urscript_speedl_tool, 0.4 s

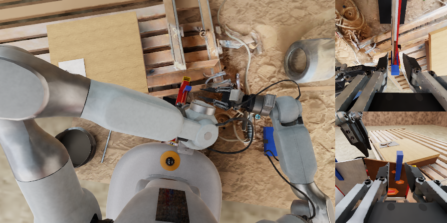R 130 756 133, -95 21 23, 24 1 97, 27. L 69 744 82, 1 96 29, -97 -6 24, 26. Camera 1233, 0 100 8, 100 0 0

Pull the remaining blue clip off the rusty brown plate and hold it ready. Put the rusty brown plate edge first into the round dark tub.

speedl(in_tool([-0.001, 0.016, 0.012, 0.00, 0.00, 0.00]), a=5) # right
rq_move(177) # right
speedl(in_tool([0.001, -0.001, 0.001, 0.01, -0.04, -0.02]), a=5) # left
rq_move(181) # left
